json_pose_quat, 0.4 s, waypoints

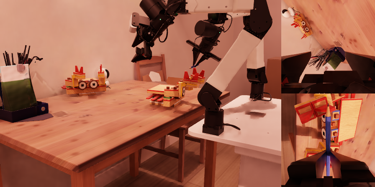R 219 -28 201, 50 -9 -86, 86 15 49, 7. L 309 319 272, 76 -11 -64, -44 63 -64, 80. Camera -296 1139 334, 56 -80 -21, -82 -58 0
{"right": {"position": [0.219, -0.028, 0.201], "rotation": [0.225, 0.635, 0.726, 0.138], "gripper": 0.007}, "left": {"position": [0.309, 0.319, 0.272], "rotation": [0.358, -0.365, 0.829, -0.226], "gripper": 0.080}}

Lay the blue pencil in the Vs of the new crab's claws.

{"right": {"position": [0.214, -0.024, 0.191], "rotation": [0.232, 0.639, 0.720, 0.144], "gripper": 0.000}, "left": {"position": [0.309, 0.318, 0.273], "rotation": [0.359, -0.364, 0.829, -0.227]}}
